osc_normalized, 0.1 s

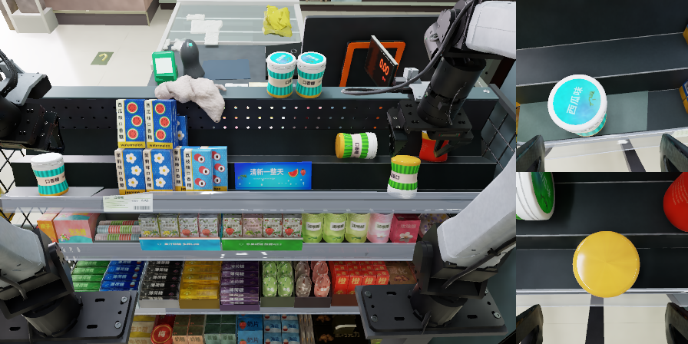R 244 -307 121, 13 0 -99, -3 -100 -1, 79. L 253 364 135, 42 -5 -90, -12 -99 0, 74. Camera -244 -3 551, 71 -3 -70, -3 -100 1

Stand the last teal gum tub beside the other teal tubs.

[0.000, 0.000, 0.000, 0.000, 0.000, 0.000, -0.59, -0.011, 0.013, -0.017, 0.004, 0.007, 0.018, -0.53]
